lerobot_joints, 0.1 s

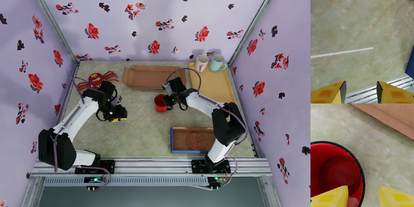R joints 29 99 65 -24 -1 -2, 370 -93 86, 46 27 -84, 52 -86 1, 33. L joints -18 78 62 -66 23 -23, 218 165 138, 2 -41 -91, 5 -91 41, 34. Camera -174 2 949, 51 -1 -86, -1 -100 1
{"right_j1.pos": 29.3, "right_j2.pos": 98.7, "right_j3.pos": 65.0, "right_j4.pos": -23.6, "right_j5.pos": -0.5, "right_j6.pos": -1.6, "right_grip.pos": 35, "left_j1.pos": -17.9, "left_j2.pos": 77.7, "left_j3.pos": 62.3, "left_j4.pos": -65.7, "left_j5.pos": 22.7, "left_j6.pos": -22.8, "left_grip.pos": 36}

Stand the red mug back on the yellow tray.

{"right_j1.pos": 29.1, "right_j2.pos": 99.7, "right_j3.pos": 64.9, "right_j4.pos": -21.1, "right_j5.pos": -0.9, "right_j6.pos": -1.6, "right_grip.pos": 37, "left_j1.pos": -17.9, "left_j2.pos": 77.7, "left_j3.pos": 62.3, "left_j4.pos": -65.7, "left_j5.pos": 22.7, "left_j6.pos": -22.8, "left_grip.pos": 37}
